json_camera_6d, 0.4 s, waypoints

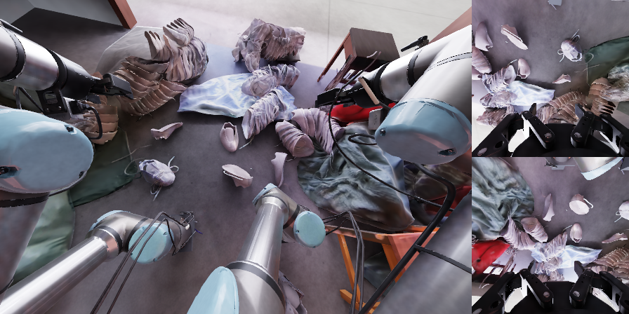R 293 -165 435, -7 -13 99, -100 5 -7, 87. L -350 -172 406, -7 -13 99, -98 17 -5, 88. Camera 953, 3 -36 -93
{"right": {"position": [0.293, -0.165, 0.435], "rotation": [0.039, 0.991, 0.130, -0.996, 0.048, -0.069], "gripper": 0.087}, "left": {"position": [-0.350, -0.172, 0.406], "rotation": [0.160, 0.977, 0.138, -0.984, 0.168, -0.050], "gripper": 0.088}}

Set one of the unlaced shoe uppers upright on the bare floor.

{"right": {"position": [0.293, -0.165, 0.435], "rotation": [0.039, 0.991, 0.130, -0.996, 0.048, -0.069], "gripper": 0.087}, "left": {"position": [-0.261, -0.281, 0.536], "rotation": [0.524, 0.852, 0.020, -0.851, 0.524, -0.037], "gripper": 0.088}}
